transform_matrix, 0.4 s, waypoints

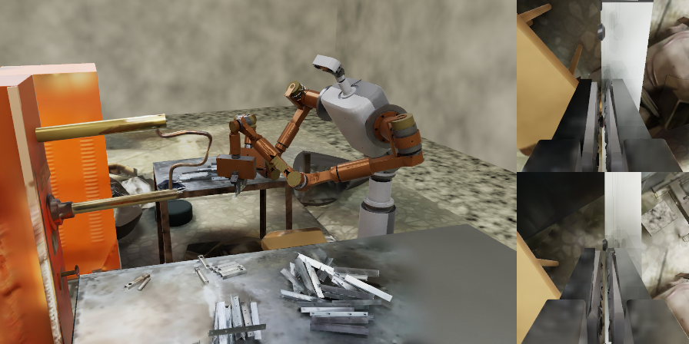R 411 -135 134, 26 38 -89, 82 -58 0, 1. L 463 -62 134, -6 -7 -100, 82 -58 -1, 2. Camera 979 1616 855, -32 -88 -34, -94 34 0
right matrix: 0.515 0.816 0.264 0.411 0.722 -0.579 0.380 -0.135 0.463 -0.005 -0.886 0.134; gripper: 0.001
left matrix: 0.574 0.817 -0.062 0.463 0.813 -0.577 -0.074 -0.062 -0.096 -0.008 -0.995 0.134; gripper: 0.002

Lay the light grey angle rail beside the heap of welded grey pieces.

right matrix: 0.519 0.812 0.267 0.407 0.719 -0.584 0.377 -0.146 0.462 -0.004 -0.887 0.153; gripper: 0.035
left matrix: 0.571 0.819 -0.060 0.461 0.815 -0.574 -0.075 -0.062 -0.096 -0.006 -0.995 0.131; gripper: 0.000
